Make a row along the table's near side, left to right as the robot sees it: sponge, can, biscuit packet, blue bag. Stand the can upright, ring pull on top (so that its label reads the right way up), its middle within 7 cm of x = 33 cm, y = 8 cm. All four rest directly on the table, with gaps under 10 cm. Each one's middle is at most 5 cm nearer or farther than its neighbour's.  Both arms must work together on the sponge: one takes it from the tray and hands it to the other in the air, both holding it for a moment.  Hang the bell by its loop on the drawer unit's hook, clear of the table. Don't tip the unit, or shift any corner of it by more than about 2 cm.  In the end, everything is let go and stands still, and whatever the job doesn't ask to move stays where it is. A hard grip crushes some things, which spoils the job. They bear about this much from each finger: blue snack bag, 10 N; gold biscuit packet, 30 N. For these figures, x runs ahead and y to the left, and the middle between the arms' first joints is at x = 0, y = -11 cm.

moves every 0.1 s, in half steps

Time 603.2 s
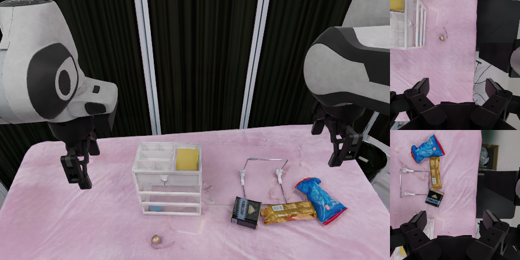C543 R568615359501600501510501401085e578531241 L447619348502600495508495400085e452530234

R495522514500492500460 L505522508500510498461
R488542529500484500460 L511544517498518498461
R483562541498482500460 L516564525498522496464
R484560545498480500460 L516562529498522496474
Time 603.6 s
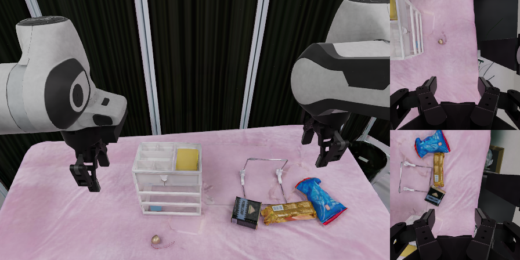C543 R566624365501600501522501402056e578527249 L449628351503600494495494400058e451528240

R489542535500484500460 L512544521500518496483
R489540535500484502460 L512546521500518496493
R487546537500482502460 L514552523500522496500
R484558545498480500469 L516564527498524496500
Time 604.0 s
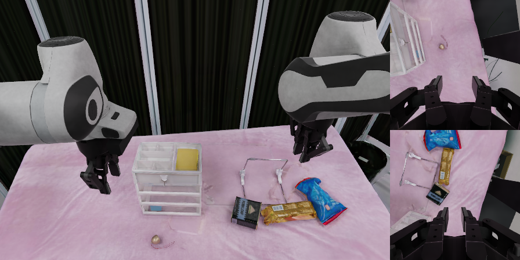C543 R563634372500600501534501406016e578524262 L452639355504600493479494403046e449525251

R487540531498488500479 L510540519498514496500
R490536529500488500489 L510536519498514496500
R489540531500482502500 L512542521500520496500
R485562541498480502500 L516564525498522496500
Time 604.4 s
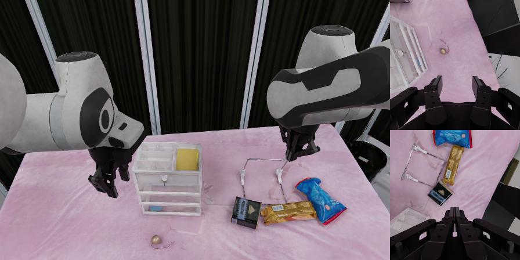C543 R560643378500600500545500411001e576523274 L454649359505599491465494406046e449523262

R487544533498488500500 L510544519498514498500
R488536529500488500499 L508536519500514496500
R488540527500482500499 L510544519500522496500
R487564537500480500499 L514568519498524496500
